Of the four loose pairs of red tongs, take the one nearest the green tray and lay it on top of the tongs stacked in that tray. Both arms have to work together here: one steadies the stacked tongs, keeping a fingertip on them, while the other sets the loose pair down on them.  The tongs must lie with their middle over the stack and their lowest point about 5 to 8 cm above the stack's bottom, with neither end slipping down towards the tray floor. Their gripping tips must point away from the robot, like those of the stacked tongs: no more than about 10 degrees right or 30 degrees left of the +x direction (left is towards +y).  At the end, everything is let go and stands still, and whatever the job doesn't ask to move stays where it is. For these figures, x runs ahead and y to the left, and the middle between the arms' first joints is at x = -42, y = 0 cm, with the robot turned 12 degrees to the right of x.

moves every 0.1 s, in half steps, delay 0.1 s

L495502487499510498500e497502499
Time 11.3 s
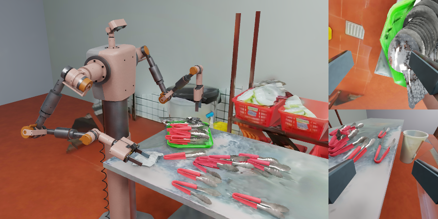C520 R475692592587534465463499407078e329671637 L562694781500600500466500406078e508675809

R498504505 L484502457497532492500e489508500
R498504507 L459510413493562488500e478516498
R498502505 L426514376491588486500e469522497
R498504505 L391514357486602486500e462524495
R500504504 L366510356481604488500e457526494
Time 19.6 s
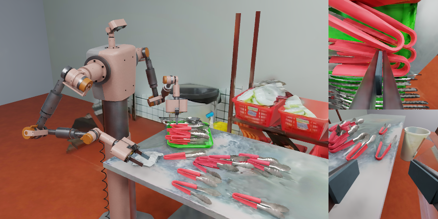C520 R477694595586539467465498406066e332673637 L521704735501596474400501497000e493684812

R534498541502492512500
R540502551504490516500
R548500561504488518500
R548502559503488518500e590542524
R549502558503488518500e596538528
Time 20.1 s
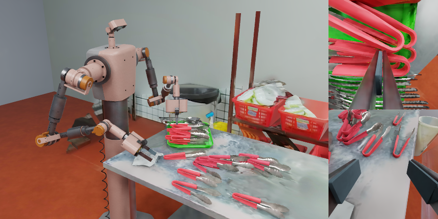C520 R486695608582553476474496403064e348682639 L521704735501596474400501497000e493684812

R548502559504490518500
R548504559504490516500
R548506559504488518500
R548508559504488518500
R548508559504488518500
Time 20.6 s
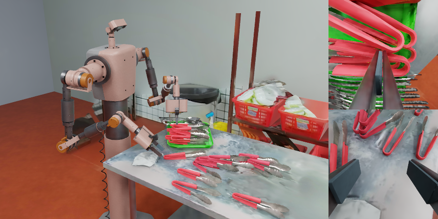C520 R497697623574566486485496401064e372689644 L521704735501596474400501497000e493684812

R548510561503488518500e596510490
R548510559503488518500e595506480
R547512557503488518500
R545514558503488518500
R542512555503488518500e585492481
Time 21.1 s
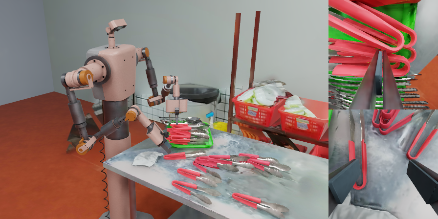C520 R508701638562578495496497400064e395691643 L521704735501596474400501497000e493684812

R528506536502492512500e558496466
R524504525499494509500
R522508526501494508500
R520506527501494508500e540492477
R517506522501496508500e535494468
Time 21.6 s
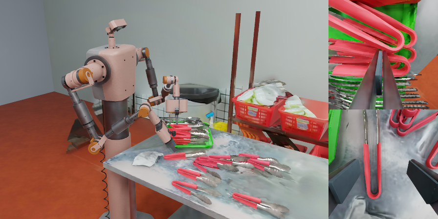C520 R515703647553585500503499400064e409689641 L521704735501596474400501497000e493684812

R514504514500496504500
R511504513501496504500
R509504512e522494479
R509504512500498504500e522494473
R507504508498496505500
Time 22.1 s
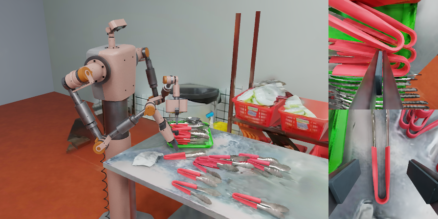C520 R518705651550587502505500400064e415687636 L521704735501596474400501497000e493684812

R510502509
R507502506
R503500503e510496481
Re508498480
hold
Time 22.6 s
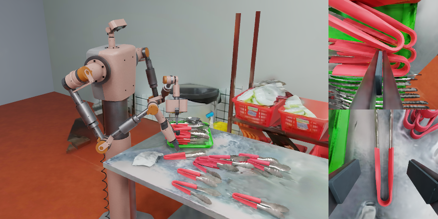C520 R519705653548588503506500400064e418686633 L521704735501596474400501497000e493684812

hold
hold
R509524501501498502500
R516544503
R511536502
R511528502e501500480
